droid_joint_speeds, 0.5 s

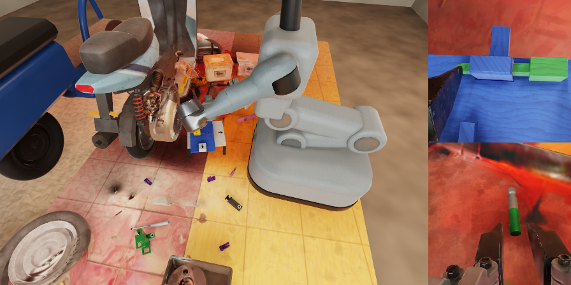R joints -71 53 4 57 75 23 31, 338 -622 12, 50 -64 -58, -79 -62 0, 20. L joints 1 -72 89 -88 -72 17 -23, 391 -131 128, 32 -52 -79, -91 -41 -10, 84. Camera 63 880 1126, 16 -63 -76, -97 -25 0

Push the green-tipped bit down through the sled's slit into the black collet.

[0.00, 0.00, 0.00, 0.00, 0.00, 0.00, 0.00, 1.00, 0.00, 0.00, 0.00, 0.00, 0.00, 0.00, 0.00, 0.17]
